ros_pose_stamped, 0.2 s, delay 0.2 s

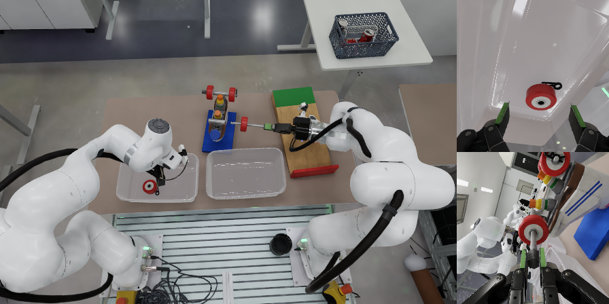R 425 -188 203, 18 98 1, 37 -6 -93, 17. L 277 275 88, -12 22 -97, -96 -29 5, 80. Camera -146 5 1179, 43 -3 -90, -5 -100 1
right_pose: {position: {x: 0.4252, y: -0.1879, z: 0.2031}, orientation: {x: -0.701, y: -0.071, z: -0.198, w: 0.682}}
right_gripper: {position: 0.0169}
left_pose: {position: {x: 0.2766, y: 0.2747, z: 0.0876}, orientation: {x: -0.794, y: 0.595, z: 0.116, w: 0.053}}
left_gripper: {position: 0.0796}

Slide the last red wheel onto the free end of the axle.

right_pose: {position: {x: 0.4253, y: -0.1879, z: 0.2029}, orientation: {x: -0.701, y: -0.071, z: -0.197, w: 0.682}}
right_gripper: {position: 0.0003}
left_pose: {position: {x: 0.2680, y: 0.2896, z: 0.0715}, orientation: {x: -0.796, y: 0.575, z: 0.163, w: 0.099}}
left_gripper: {position: 0.0805}
